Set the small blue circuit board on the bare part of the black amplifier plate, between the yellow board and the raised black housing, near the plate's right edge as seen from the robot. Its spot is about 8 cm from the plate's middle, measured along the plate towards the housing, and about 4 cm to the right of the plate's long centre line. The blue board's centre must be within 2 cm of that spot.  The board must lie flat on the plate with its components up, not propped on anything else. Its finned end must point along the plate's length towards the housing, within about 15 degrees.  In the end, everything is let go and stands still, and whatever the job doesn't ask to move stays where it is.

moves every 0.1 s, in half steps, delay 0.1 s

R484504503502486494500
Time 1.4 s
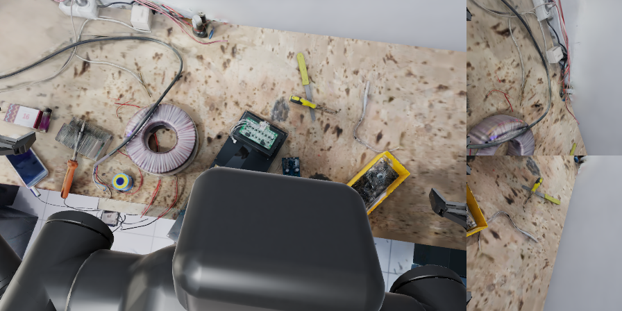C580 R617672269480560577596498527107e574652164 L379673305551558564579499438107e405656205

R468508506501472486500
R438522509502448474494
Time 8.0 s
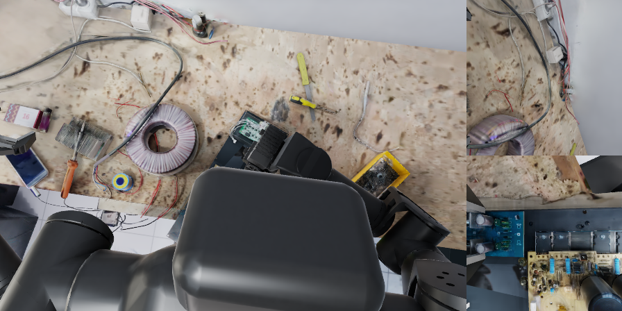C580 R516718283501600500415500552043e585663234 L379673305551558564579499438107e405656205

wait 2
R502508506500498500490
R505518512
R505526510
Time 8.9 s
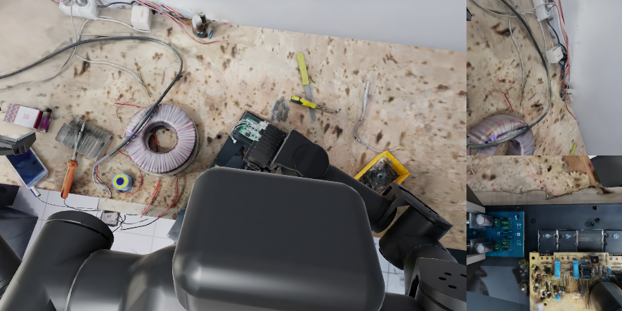C580 R516724284500600500414500551043e586662236 L379673305551558564579499438107e405656205

hold
hold
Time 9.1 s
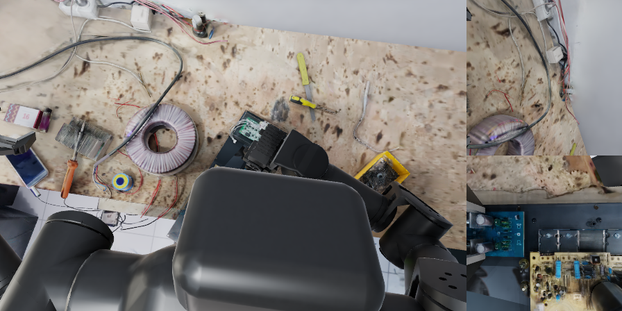C580 R516724284500600500414500551043e586661236 L379673305551558564579499438107e405656205

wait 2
R502502500500498498524
R502502498500498500524
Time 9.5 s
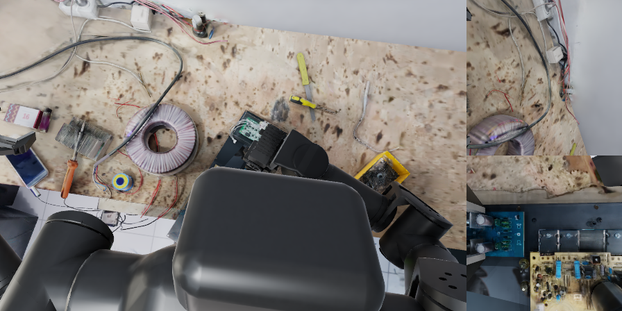C580 R516724284500600500414500551044e586661236 L379673305551558564579499438107e405656205

R500500500500500500521
R500498500500500500506
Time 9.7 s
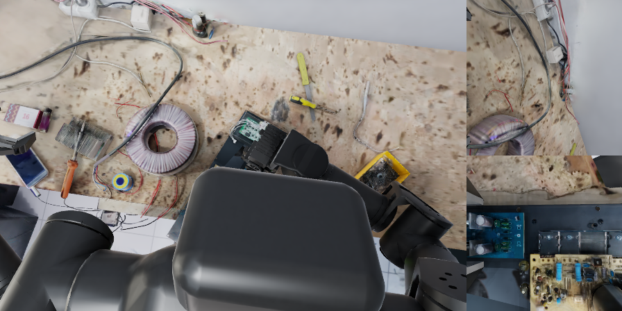C580 R517724284501600500414501551063e586661236 L379673305551558564579499438107e405656205

hold
hold
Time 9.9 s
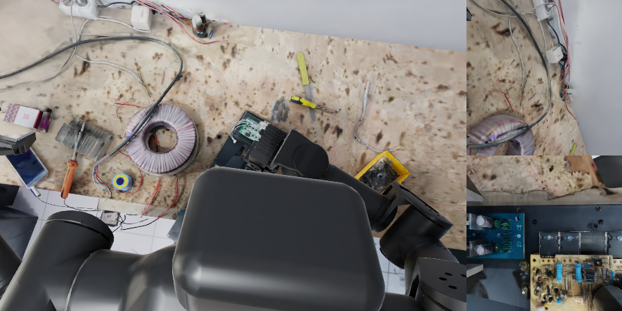C580 R517724284501600500414501551065e586661236 L379673305551558564579499438107e405656205

hold
R500486500500500500507
R500474500500500500507
R500452500500500500520
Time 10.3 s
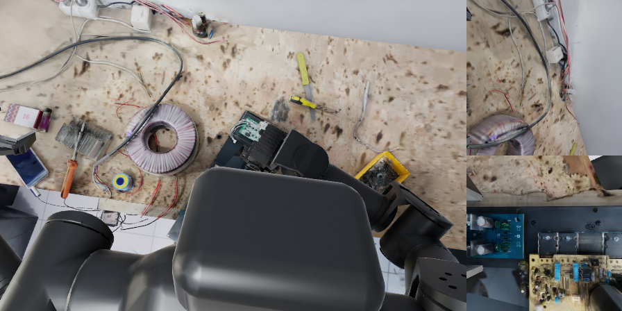C580 R516723284501600500414501551069e586661237 L379673305551558564579499438107e405656205

R504432502500500500516
R514426497502500502526e533476518
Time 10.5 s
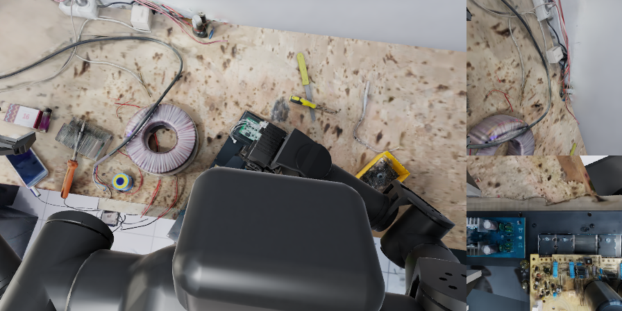C580 R517717283501600499414502550080e587661237 L379673305551558564579499438107e405656205

R525432492502500502518e547470517
R529456490502498498516
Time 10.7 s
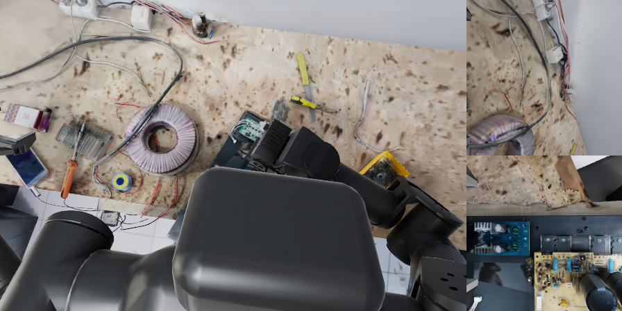C580 R518710283500600499414501551095e590659238 L379673305551558564579499438107e405656205

R521476490502500500508
R512492493
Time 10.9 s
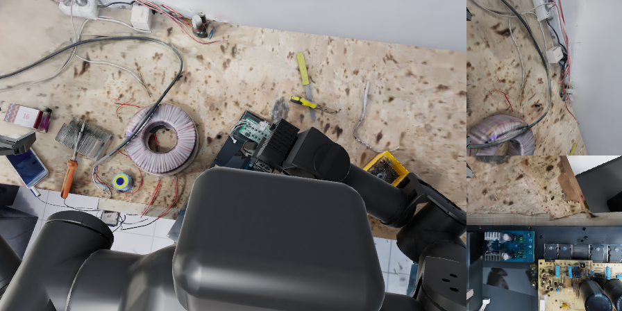C580 R521706282501600500414501550104e594657239 L379673305551558564579499438107e405656205

R506498498e513488509
Re509490511
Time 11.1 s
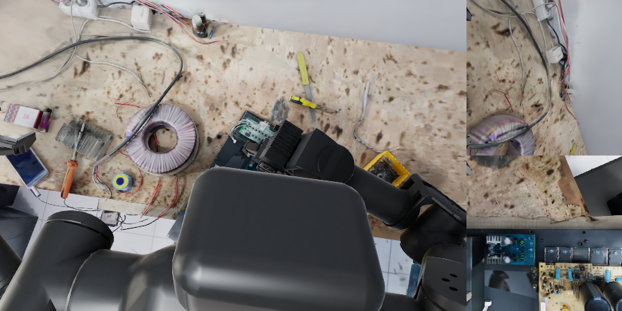C580 R522705281500600500414500551106e595656238 L379673305551558564579499438107e405656205

hold
hold
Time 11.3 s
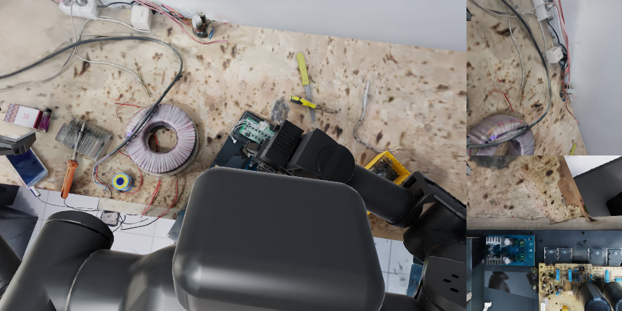C580 R522705281501600500414500551106e596655239 L379673305551558564579499438107e405656205

hold
hold
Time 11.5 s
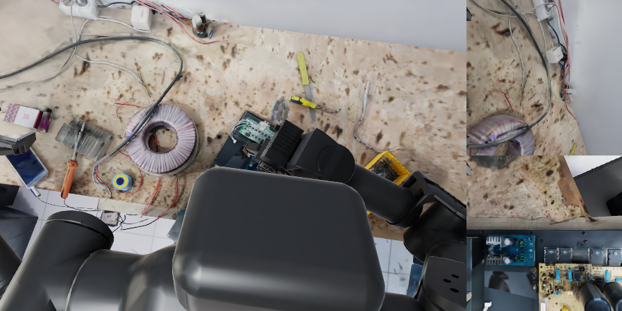C580 R522705281501600500414500551106e596655239 L379673305551558564579499438107e405656205

hold
hold
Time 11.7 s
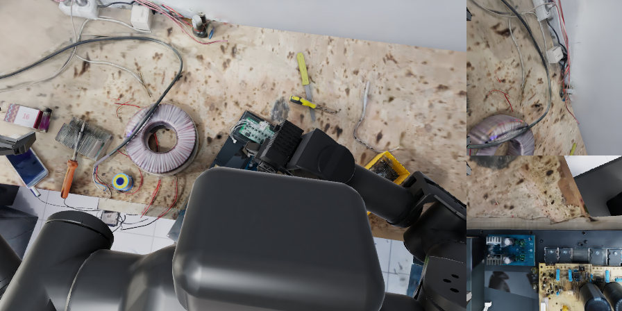C580 R522705281500600500414500551106e596655239 L379673305551558564579499438107e405656205

hold
hold
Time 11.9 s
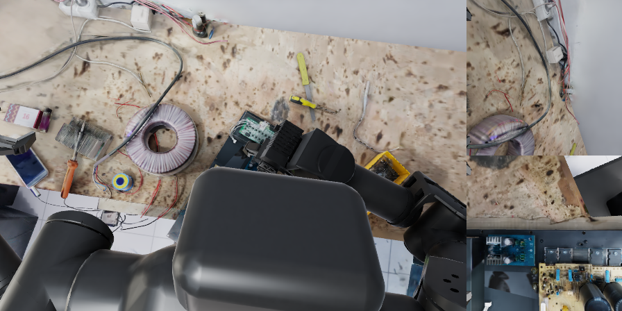C580 R522705281500600500414500551106e596655239 L379673305551558564579499438107e405656205

hold
hold
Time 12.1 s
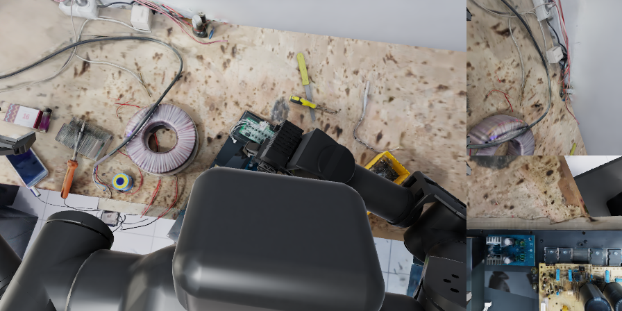C580 R522705281500600500414500551106e596655239 L379673305551558564579499438107e405656205

hold
hold
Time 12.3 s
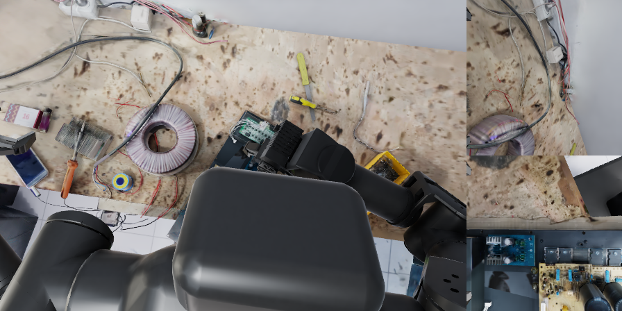C580 R522705281500600500414500551106e596655239 L379673305551558564579499438107e405656205

hold
hold
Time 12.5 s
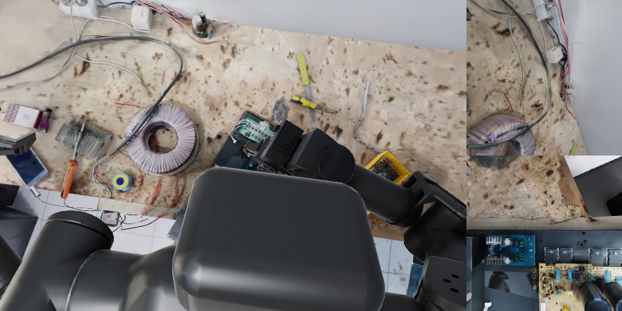C580 R522705281500600500414500551106e596655239 L379673305551558564579499438107e405656205

done
